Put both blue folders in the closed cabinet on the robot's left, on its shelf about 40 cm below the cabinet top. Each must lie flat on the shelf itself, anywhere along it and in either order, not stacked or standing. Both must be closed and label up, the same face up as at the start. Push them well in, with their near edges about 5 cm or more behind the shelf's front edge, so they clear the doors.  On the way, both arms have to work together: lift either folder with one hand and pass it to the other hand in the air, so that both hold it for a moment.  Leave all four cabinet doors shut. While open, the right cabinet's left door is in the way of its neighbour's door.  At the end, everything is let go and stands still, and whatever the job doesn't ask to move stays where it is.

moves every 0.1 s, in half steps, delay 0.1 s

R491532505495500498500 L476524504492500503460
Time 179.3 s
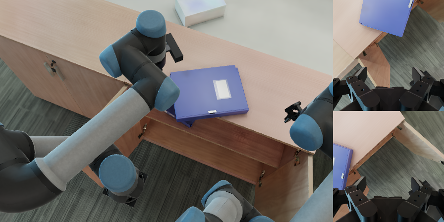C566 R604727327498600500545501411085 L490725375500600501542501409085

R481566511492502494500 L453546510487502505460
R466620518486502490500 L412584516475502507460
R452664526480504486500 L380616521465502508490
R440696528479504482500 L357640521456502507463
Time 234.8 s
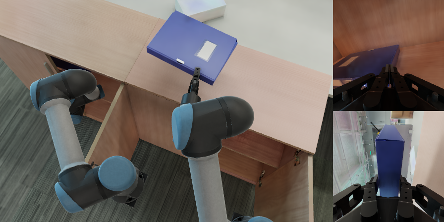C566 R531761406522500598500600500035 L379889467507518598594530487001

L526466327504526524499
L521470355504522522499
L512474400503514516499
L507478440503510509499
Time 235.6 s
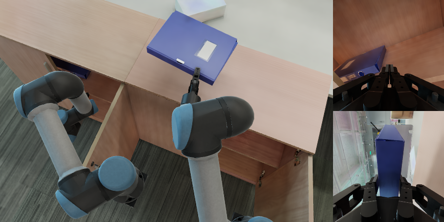C566 R531761406522500598500600500035 L383886443518518597588540476001

L494486502
L496490501
L497494503
hold
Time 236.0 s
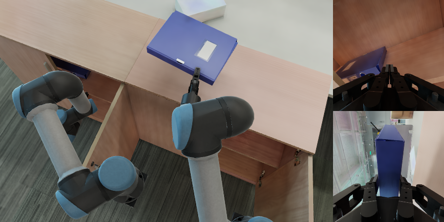C566 R531761406522500598500600500035 L382884443518518597588541476001

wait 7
L502504499
L503504497
L503504497
L503504497
L501502497
hold
hold
hold
L511470490498500505540
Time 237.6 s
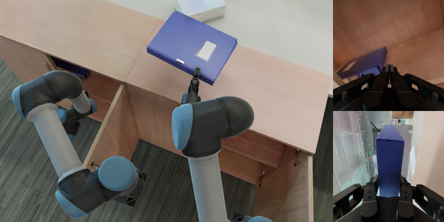C566 R531761406522500598500600500035 L382884443518518597588541476001

L523440481497502510540
L542388470494504519540
L557344463492506526540
L567314455490506533540
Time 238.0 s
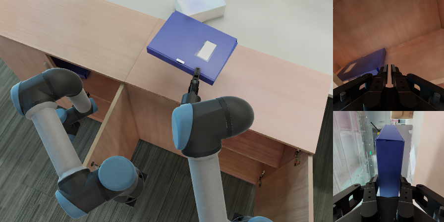C566 R531761406522500598500600500035 L386877440518521596586545474023

L571294449492506537540
L574286446492506539540
L576282444495506540540
L577280443500504542540
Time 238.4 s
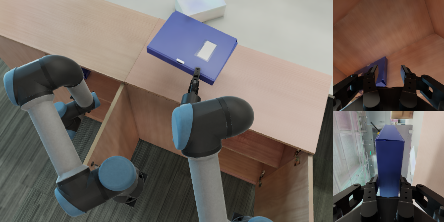C566 R531761406522500598500600500035 L395853434517527595578556470054

L577280443503504544531
L581280446509504543516
L584280449513504544505
L592282453518508545500
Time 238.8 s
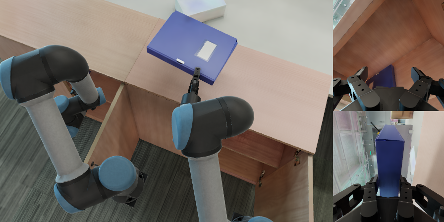C566 R531761406522500598500600500035 L404827427514529595566569470084

L599284457522510545500
L616292463527514546500
L630302467530518544500
L654322473531526540500
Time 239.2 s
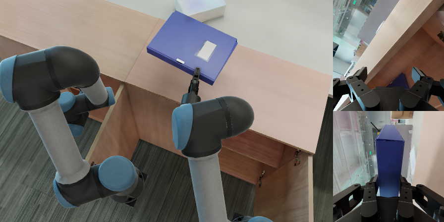C566 R531761406522500598500600500035 L417802423514523596550582474085

L672338477532530537500
L691362482529536534500
L703378486528540532500
L713396484526544531500
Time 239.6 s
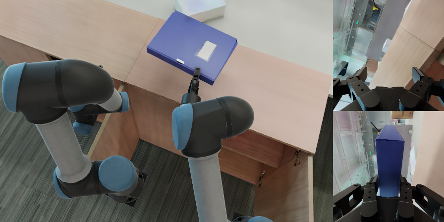C566 R531761406522500598500600500035 L438784421524514596534592479085

L719408484525546529500
L722418481525546529500
L725422478527546529500
L726424473529546528500
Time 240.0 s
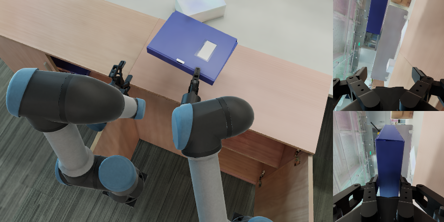C566 R531761406522500598500600500035 L464774419540508591518597483085

L727426469531544527500
L718430470530542525500
L713434472530538524500
L679448496523528517500
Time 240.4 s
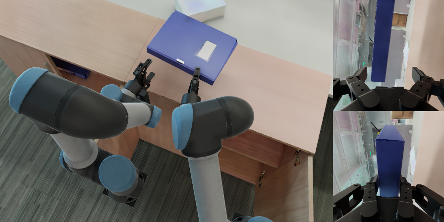C566 R531761406522500598500600500035 L491766416556503583505600493085

L648460524517520511500
L609474538511512507500
L577482545505506502500
L549490536
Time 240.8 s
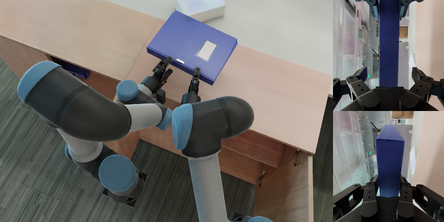C566 R531761406522500598500600500035 L508762418562501578500600499085

L530492524
L516494516
L509496507
L504496505
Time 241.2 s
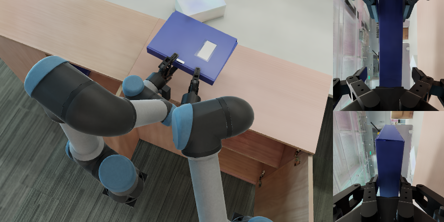C566 R531761406522500598500600500035 L511761421563501578500600499085

L503496503
L501496504
hold
hold
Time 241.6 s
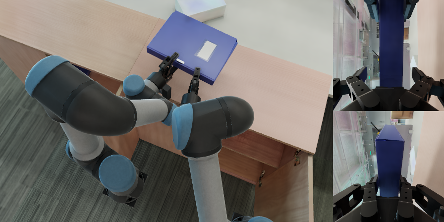C566 R531761406522500598500600500035 L511761421563501578500600499085

hold
hold
hold
L499504498502500499460
L499506498502500499460
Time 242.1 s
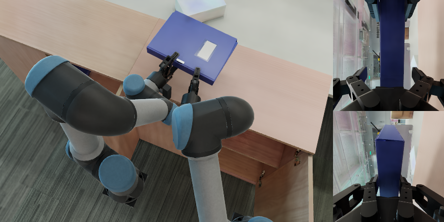C566 R531761406522500598500600500035 L511761422563500578500600500085

L499506498502500499460
L499508498
L499506498500500500460
L499506496500500500460
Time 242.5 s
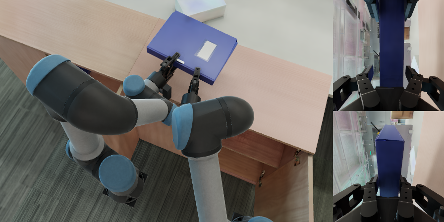C566 R531761406522500598500600500035 L512761422563499578500600501046

L499506496500500500460
L499504496498500501460
L499504496498500501460
R500502500500500500467 L499502498500500500467
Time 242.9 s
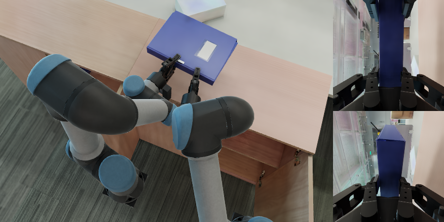C566 R531761406522500598500600500033 L511761422562499578500600501033

R500502500500500500467 L501502497500500500467
R500500500500500500540 L501502497500500500467
R500500500500500500540
R500500500500500500540
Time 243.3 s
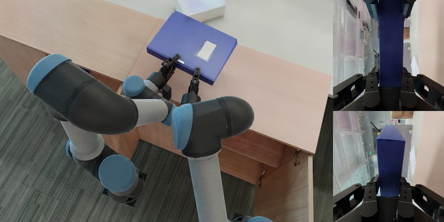C566 R531761406522500598500600500033 L511761422562499578500600501033

R500500500500500500540
R498500488500500500540 L499502498498500501464
R495500474500500500527 L500500500500500500466
R502506446495500498513 L470508504498496501466
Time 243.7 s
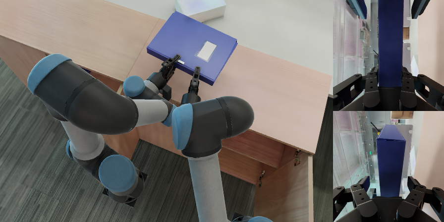C566 R531761405522500598500600500073 L511762421562500578500600500035

R512510419490502495512 L441516506498492501466
R558528418474504486500 L388530512496482501490
R603542425461508480500 L342540515496474501490
R649556437446512474500 L308548515494468502490
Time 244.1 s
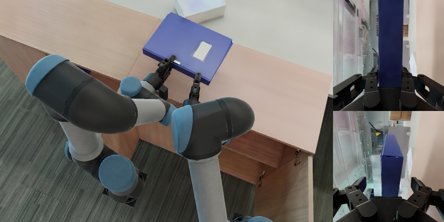C566 R534763397523505597503600494085 L503764422559501581499600499035

R684568446436514469500 L286552512494464502490
R706572446432516469500 L273552506496460501490
R716574445428518470500 L267552501496458499490
R722572439427518473500 L265550494497454499490
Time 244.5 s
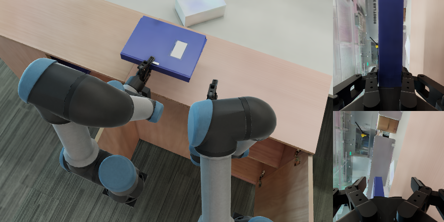C566 R556770391531526591514594468085 L477771424546503589499600497035

R722570432427518475500 L264546488497452499490
R724564425428518477500 L264544479499450496490
R721562418429518478500 L264542473499450496490
R719556410429516480500 L265540464501448496490
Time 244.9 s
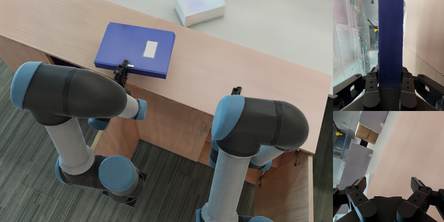C566 R583778384542548577520578441085 L449776422527504596500600495035

R718554402430514482500 L265538458502448495490
R713550393431512484500 L268536448504446494490
R710546386431510486500 L269534439506446494490
R705542377433508490500 L270532432508446493490
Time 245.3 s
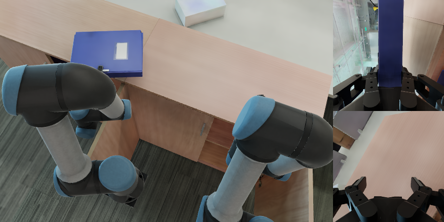C566 R610784373550564558522556420085 L421781417505503600503600496035

R703538371434506494500 L272530426510444492490
R698534362435504497500 L274530419513444493490
R691532356437500501500 L276530412514442493490
R683532346441496506500 L279534404514442493490
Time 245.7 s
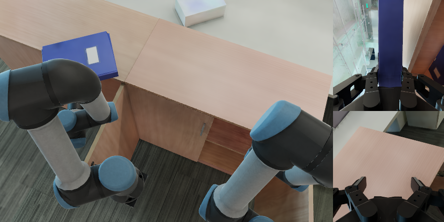C566 R634789358554575538521531407085 L394785408483500598507600501035

R677532340444492509500 L282538399514440493490
R667538331447488517500 L289550390512440492490
R656544324450484522500 L294560386512442492490
R639558317456478530500 L317578389506448492490
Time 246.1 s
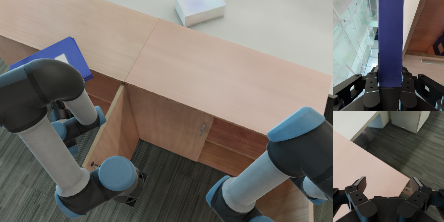C566 R656793339550585520523509403085 L369791396459496591509599508035

R625572312459472540500 L336594395501456491490
R596592309471462555500 L377624416492472490490
R574608306479454567500 L412648436483486489490
R537620309496448580500 L463676468474508486490
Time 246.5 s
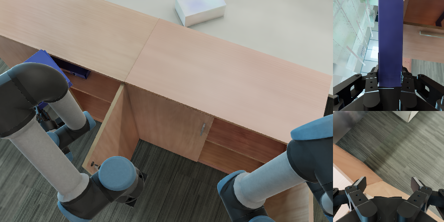C566 R670802316531594510535498406085 L351803384445499583511599509035

R507628311510444590500 L504696494469524483490
R471622315528448596500 L549702519466542482490
R442614319538452601500 L580704533468554482490
R432588348540464590500 L606696548472564480490
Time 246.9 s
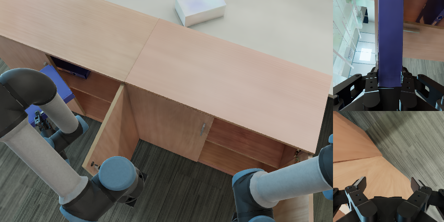C566 R671817293491598516552518417085 L353827384455514588518598494035

R429564377540474577500 L624690556478570480490
R446538419531484553500 L636680567485576482490
R462522452520490533500 L645672574494580483490
R478512474513496519500 L643662592505584490490
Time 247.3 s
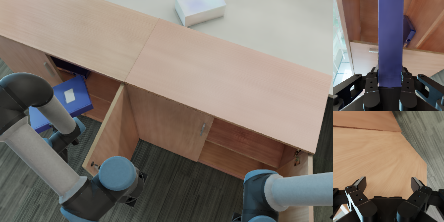C566 R664825279461588527551545427085 L368850391484525595522595479035

R487506488507498508500 L637654606513586495490
R492504494504500505500 L617644633525582506490
R495504498 L598636652534578513490
R498504501 L583636664543572519490
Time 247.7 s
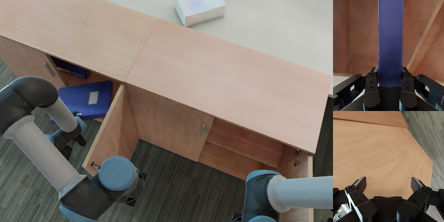C566 R662825278458586529550549429085 L383868405518519597515596478035

R498502501 L576636668548568521490
L572632657543558519490
L570628643535548515490
L564614628523534511490
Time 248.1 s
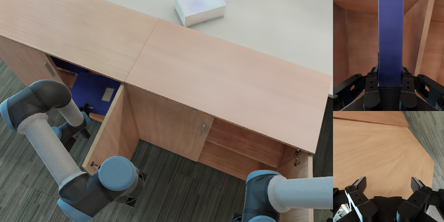C566 R662826278457585529550550429085 L392884425542504591504600494035

L559602619515520507490
L547584598508512504490
L536572578505506502490
L523554553
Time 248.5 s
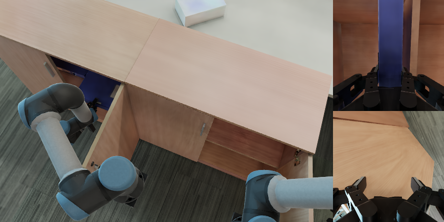C566 R662826278457585529550549429085 L399896438550500587500600499035

L513540531
L506526517
L501516510
L499508504
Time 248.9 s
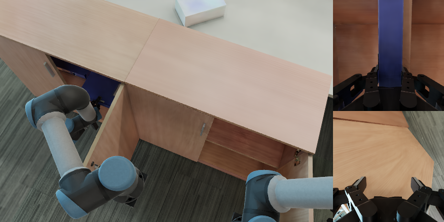C566 R662826278457586529550549429085 L401900442551500586500600500035

L499504503
hold
hold
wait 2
L498502501500500500526
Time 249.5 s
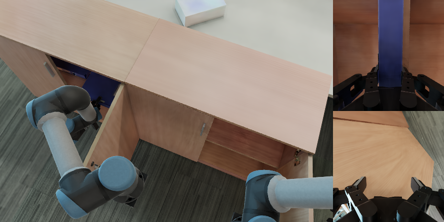C566 R662825278457586529550549429085 L401901442551500586500600500035

L498504501500500500526
R487500500 L498504501500500500526
R475500500 L500504500500500500526
R465500502501502502500 L493502486500500500526
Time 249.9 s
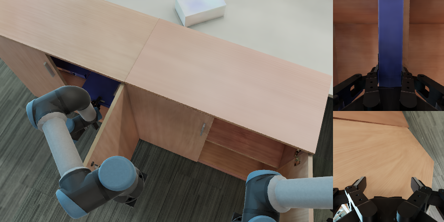C566 R662825278457586529550549429085 L400901442551500586500600500048

R459500504 L484502474500500500512
R457500505501504502500 L471500449497498497500
R458500506501504504500 L460500427494498494500
R455498510503506503500 L467498431477494472500
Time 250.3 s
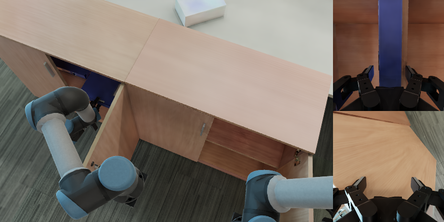C566 R656825278457585530549550428085 L398901439550500587501600500060

R451498511503506503500 L476494443464492451500
R439498519504508505500 L489490462448486431500
R428498525504508505500 L498490475439484418500
R411496538505510507500 L503490484435480411500
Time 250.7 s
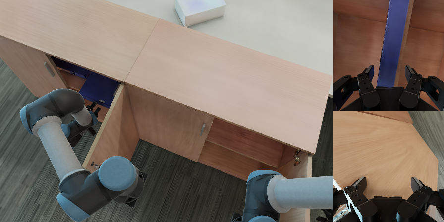C566 R650825280456584532547551428085 L396902432547504588522596484060

R398496549507512508500 L506492487431478408500
R388494567508514510500 L509492488429476406500
R379494583508516510500 L509494490428474404500
R379494602510516511500 L513494489428472404500
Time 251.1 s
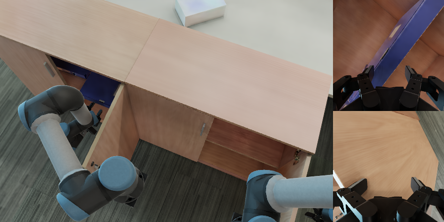C566 R638825286455582536541555427085 L397902430542513590558572463060

R382494616510516511500 L516494490428470404500
R385494625510518511500 L518494491431468406500
R386494629510518511500 L520492491431466406500
R393492635507518508500 L524492513446472424500
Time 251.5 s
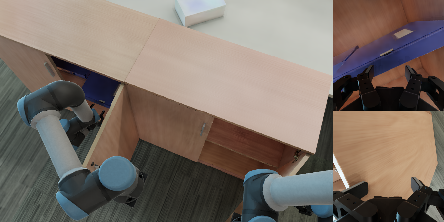C566 R624824300454579542534559427085 L399902429538524589584531456060

R399492640507518508500 L528492532458478441500
R412494648506518506500 L533492556474486462500
R423494654506518504500 L535492577484492478500
R442494650504516505500 L538490589492496490500
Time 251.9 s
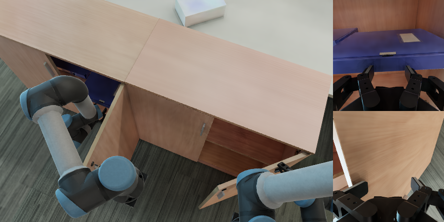C566 R613823317456576547527561426085 L402902432536530588592502461060

R457494642504516505500 L538490597496498495500
R470492595503512503500 L538490603
R483492553503510503500 L539490605
R493488486503506501500 L538490608
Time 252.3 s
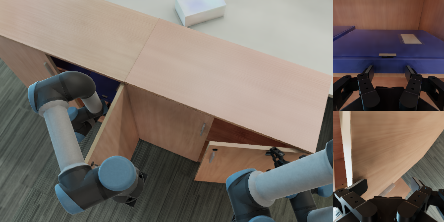C566 R608823332458575551522563425085 L407902443536531588592499462060

R499486432 L539490605
R501486413 L538492601
R502486408 L538494595
R501490432 L522488551501502504500
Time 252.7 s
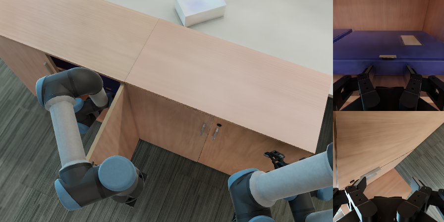C566 R608821325459575552521563425085 L411901456536531588592500462060

R500494458 L508482512500502506500
R500496477 L485462450500504513500
R500498489 L464442404500506519500
R500500494 L450424369500508523500
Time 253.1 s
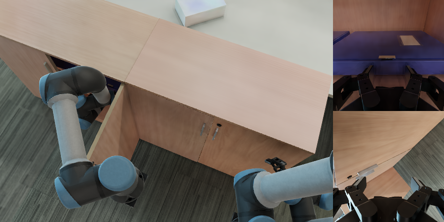C566 R608820320459575552521563425085 L412899455536532587592502461060

L440414347501510527500
L444420359500508525500
L452428377501508521500
L466446415501506515500
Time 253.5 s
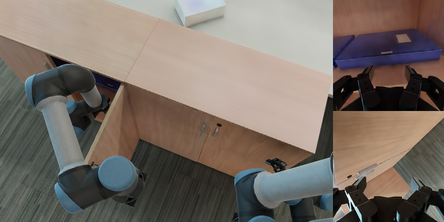C566 R609820319459575552521563425085 L405891438536536586590512458060

L479462448501504510500
L488476472500502506500
L493484487
L496488495
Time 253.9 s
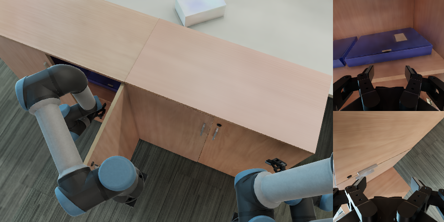C566 R609820319459575552521563425085 L403888432535538586589515457060

L497490497
L497490499
L500492500
L500496500
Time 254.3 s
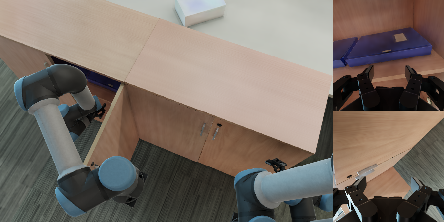C566 R608820319459575552521563425085 L402886432535538586589516457060

hold
hold
hold
hold
L499470498489490493525
